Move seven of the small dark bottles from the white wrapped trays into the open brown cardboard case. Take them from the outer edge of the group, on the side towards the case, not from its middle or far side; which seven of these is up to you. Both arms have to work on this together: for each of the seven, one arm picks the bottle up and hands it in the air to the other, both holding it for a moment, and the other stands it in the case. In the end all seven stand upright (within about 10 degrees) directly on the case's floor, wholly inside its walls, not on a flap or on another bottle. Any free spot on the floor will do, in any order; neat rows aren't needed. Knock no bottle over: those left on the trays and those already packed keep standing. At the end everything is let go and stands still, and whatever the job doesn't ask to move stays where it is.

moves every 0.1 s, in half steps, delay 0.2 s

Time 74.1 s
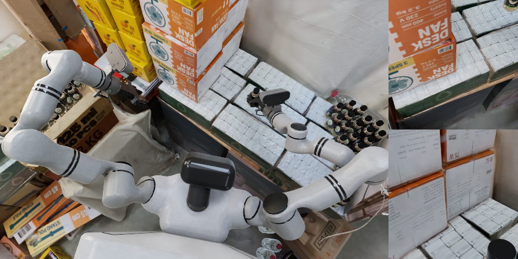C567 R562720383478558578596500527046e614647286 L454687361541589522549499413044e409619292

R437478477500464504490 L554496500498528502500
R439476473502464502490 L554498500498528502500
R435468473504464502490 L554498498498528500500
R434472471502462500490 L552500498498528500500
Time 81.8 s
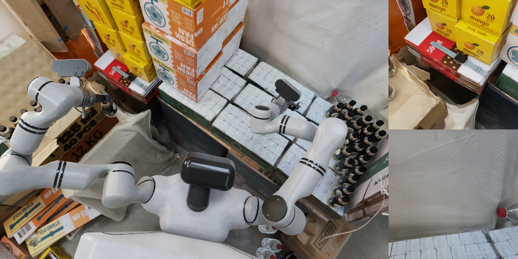C567 R604721380561557555567500426063e596654310 L419686358500588547600499502025e391638283

R548516458498538500500 L448496502500466502490
R545516457498536500500 L446496504500466502490
R543514455500536500500 L444496504498466500490
R545516453500538500500 L444498504498466500490
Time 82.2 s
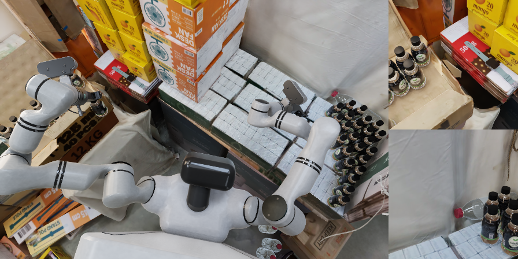C567 R616724371575557534541500409063e594660313 L407685358487588545595499530025e392636282

R545516453498538500500 L444498504500466502490
R543516453498536500500 L444496506500468502490
R537512456500532500500 L447496508500470502490
R525510469500520500500 L465498508500480502490
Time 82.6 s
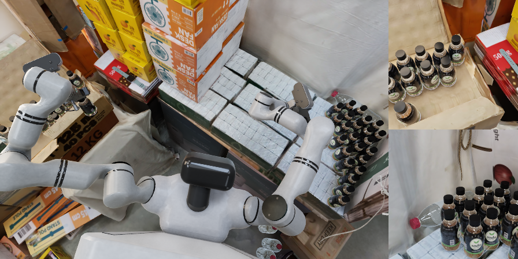C567 R626726361581557512514500401063e592663315 L396685359476589540585499552025e394633283

R519508476500518502500 L471498507500484502490
R520508478500518502500 L469498508500484500490
R518506480498516500500 L469498508500484500490
R512506485498510500500 L478500504500488502490
